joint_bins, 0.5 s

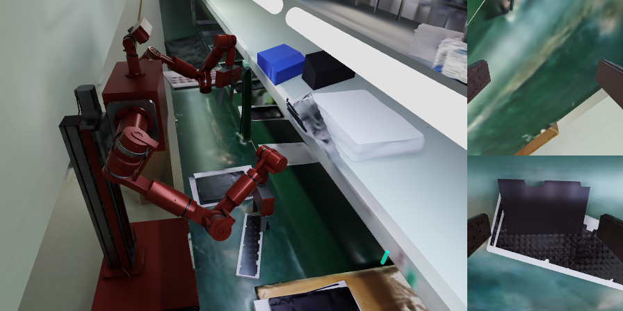R joints 146 -79 -117 -76 34 123 23, 403 -267 33, 0 0 -100, 8 -100 0, 93. L joints -140 -66 117 -112 -72 141 -22, 359 410 212, -12 -3 -99, -64 -76 10, 94. Camera 184 -1124 925, 12 82 -56, 99 -14 0

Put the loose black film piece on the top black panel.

127 128 127 131 127 125 126 254 128 128 128 128 128 128 128 255
